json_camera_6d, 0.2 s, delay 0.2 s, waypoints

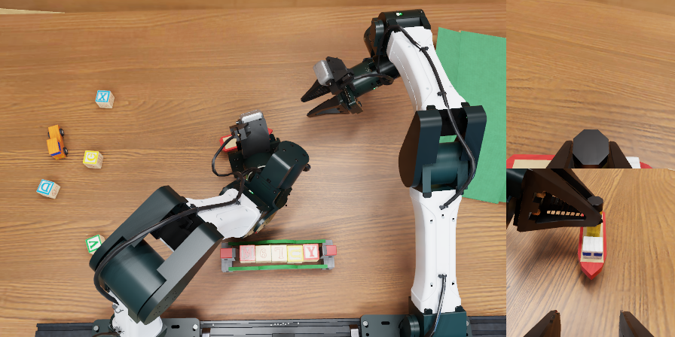R 114 -127 850, -84 39 38, -29 -91 29, 30. L -11 -77 866, -23 -71 67, 96 -28 4, 16. Camera 882, -1 -33 -94
{"right": {"position": [0.114, -0.127, 0.850], "rotation": [-0.457, -0.138, -0.878, -0.291, -0.910, 0.295], "gripper": 0.030}, "left": {"position": [-0.011, -0.077, 0.866], "rotation": [-0.158, -0.651, -0.742, 0.960, -0.278, 0.039], "gripper": 0.016}}

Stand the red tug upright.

{"right": {"position": [0.114, -0.127, 0.850], "rotation": [-0.456, -0.138, -0.879, -0.290, -0.911, 0.294], "gripper": 0.030}, "left": {"position": [-0.018, -0.069, 0.875], "rotation": [-0.130, -0.656, -0.743, 0.959, -0.274, 0.074], "gripper": 0.000}}
